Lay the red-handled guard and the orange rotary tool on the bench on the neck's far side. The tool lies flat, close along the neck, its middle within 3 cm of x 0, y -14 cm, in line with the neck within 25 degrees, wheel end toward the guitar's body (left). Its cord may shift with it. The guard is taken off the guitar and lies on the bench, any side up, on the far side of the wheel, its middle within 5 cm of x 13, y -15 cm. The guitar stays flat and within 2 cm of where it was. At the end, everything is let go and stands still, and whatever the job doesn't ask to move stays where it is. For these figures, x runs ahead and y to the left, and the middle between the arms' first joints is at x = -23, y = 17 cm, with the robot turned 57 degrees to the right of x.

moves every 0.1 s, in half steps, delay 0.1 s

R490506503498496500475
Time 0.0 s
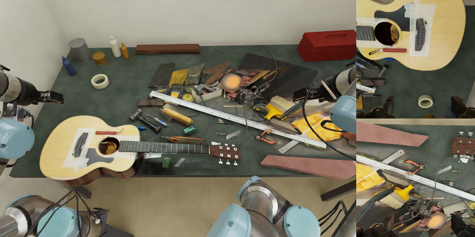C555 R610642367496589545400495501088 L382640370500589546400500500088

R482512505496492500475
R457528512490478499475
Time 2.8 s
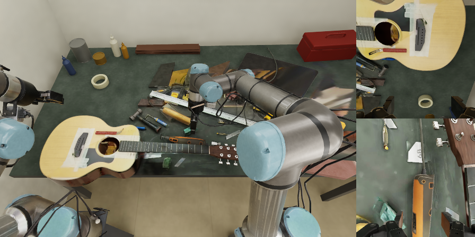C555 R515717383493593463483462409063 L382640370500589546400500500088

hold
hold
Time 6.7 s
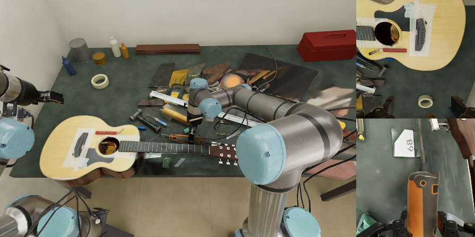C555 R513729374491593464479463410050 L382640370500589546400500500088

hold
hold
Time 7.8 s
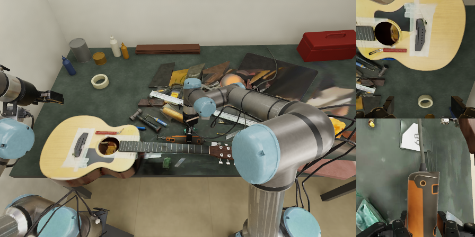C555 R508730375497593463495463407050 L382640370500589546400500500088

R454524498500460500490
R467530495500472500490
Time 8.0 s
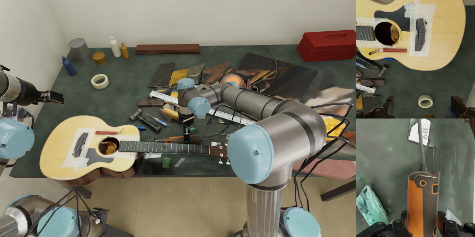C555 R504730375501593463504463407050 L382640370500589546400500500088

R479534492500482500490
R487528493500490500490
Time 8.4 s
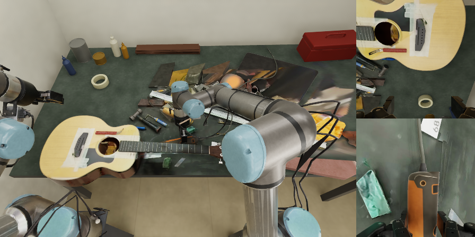C555 R502734374504593464511464408050 L382640370500589546400500500088

R498508496
R500504496
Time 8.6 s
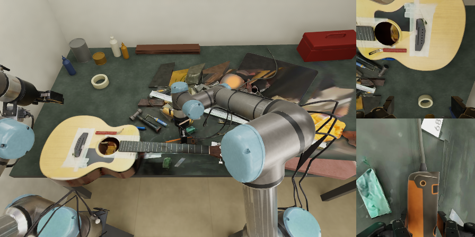C555 R502734374504593464511464408050 L382640370500589546400500500088

R500504498
hold
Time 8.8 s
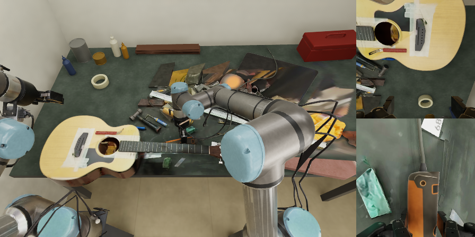C555 R502735374504593464511463408050 L382640370500589546400500500088

hold
hold
hold
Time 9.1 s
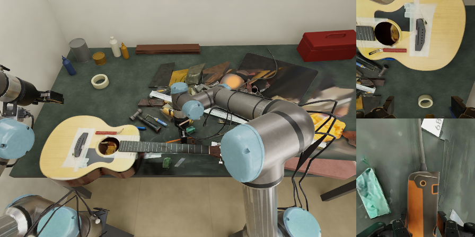C555 R502735374504593463511463408050 L382640370500589546400500500088

hold
R500498500500500500514 L502504502498496498460
R500498500500500500510 L506508501498490498460
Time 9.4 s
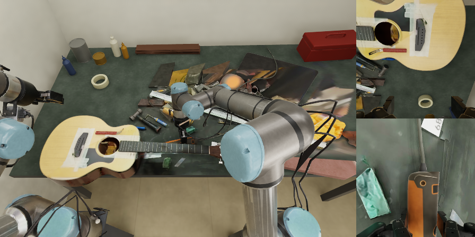C555 R502735374504593463511463408050 L382640370500589546400500500088

R500498500500500500510 L512520505494478495460
R500498500500500500510 L519530506491466493490
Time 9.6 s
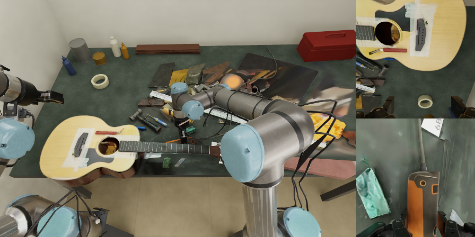C555 R502735374504593463511463408050 L382641370500589546400501498073

R498490504500500500509 L529546510487450489463
R499480508 L537560511483436487479
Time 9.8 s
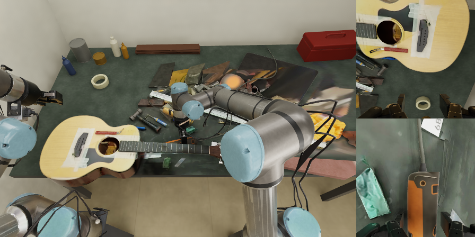C555 R502735374504593463511463408059 L383642370498590544401503490048

R498454518 L543570514481422486489
R496430528 L549578514479414484489
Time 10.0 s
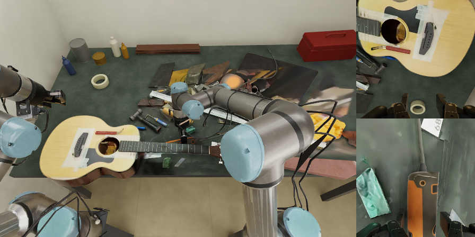C555 R502734374504593463511463408059 L386646371495591540403505476037

R501396540502502500500 L551582516476410482500
R508370548 L553582516476408482500
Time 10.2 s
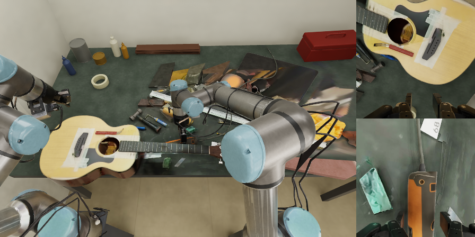C555 R501729376504593463511463408059 L389651372492593535409507458037

R538360543508512499529 L553582516476406482500
R565356535512520499529 L555582515476406482500
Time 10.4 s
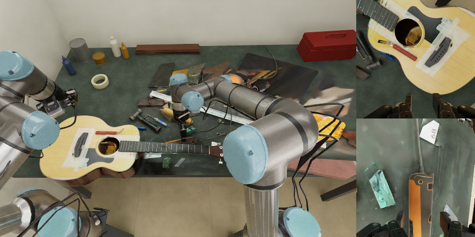C555 R502721379504593464511463408059 L392656373489595528420508441037

R602360522520530498529 L555582515476406480500
R629364511524538498529 L558582517476406480500
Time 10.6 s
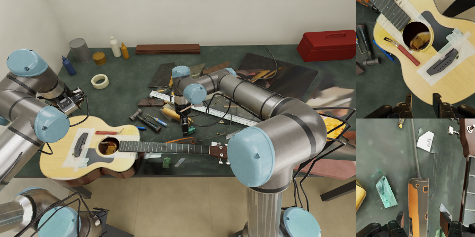C555 R506712381502594466506466406072 L395661374488597521433508426037

R651370502528542496516 L558588517476406480500
R660374497530544496500 L560592517474406480500
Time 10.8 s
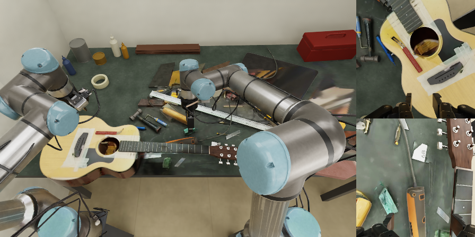C555 R514704382500596471499471404088 L399666375489598514449507414037

R664378494530544496500 L558606517476410482500
R662382493530544496500 L560618519478414482500
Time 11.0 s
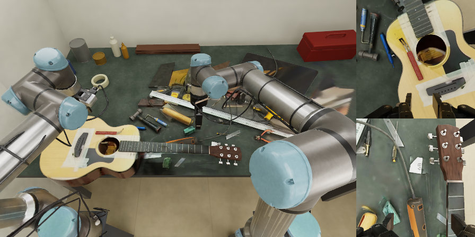C555 R524697381499597477489477403088 L402672376491599507467504406037

R646394492526540498500 L552624518483432487500
R630408493524536498500 L543628514487450491500
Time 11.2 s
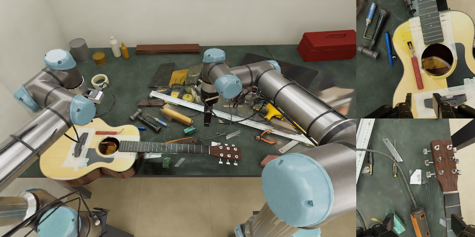C555 R534689381498599483481483403088 L406679377494600501484500401037

R600428494518528499500 L531608509492470495500
R576446496514522499500 L523586506496484496500
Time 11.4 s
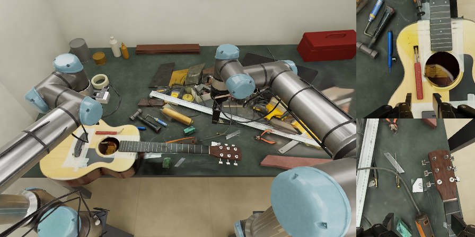C555 R541684381497599488474488404088 L408686378496600498494498400037

R548466498508514499500 L514558503498492498500
R530480498506508500500 L508536501
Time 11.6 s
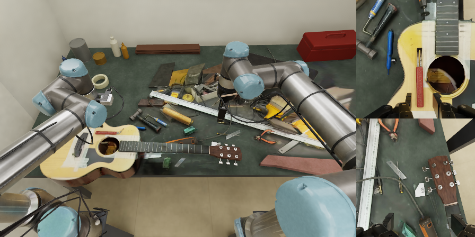C555 R545681380497600491470490405088 L409691378497600498496497400037

R516490499 L504520500
R510496499 L502510500
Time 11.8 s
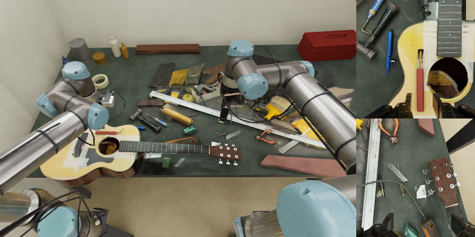C555 R547680380497600492469491405088 L410693379497600498497497400037

R506498500 L502506500
hold
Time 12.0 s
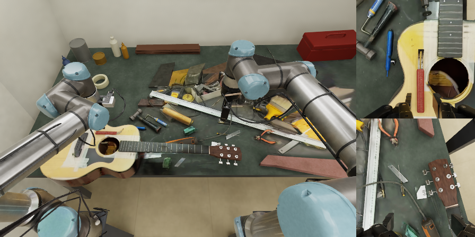C555 R547680380497600492468491406088 L410693379497600497497497400037

hold
hold
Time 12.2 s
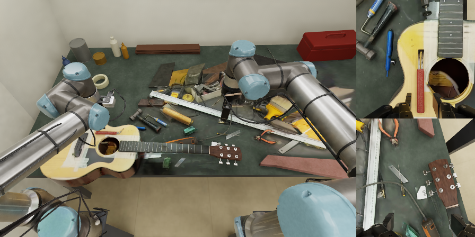C555 R547680380497600492468492406088 L410693379497600497497497400037

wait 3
L498506498
L496514498
L494538497500498500500
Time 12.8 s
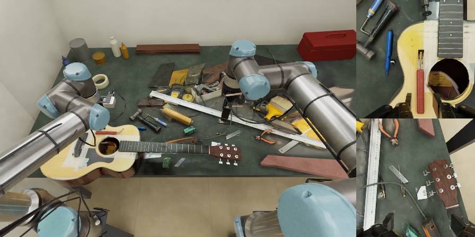C555 R548680380497600492468492406088 L410694378497600497497497400037

L492558495
L492580495
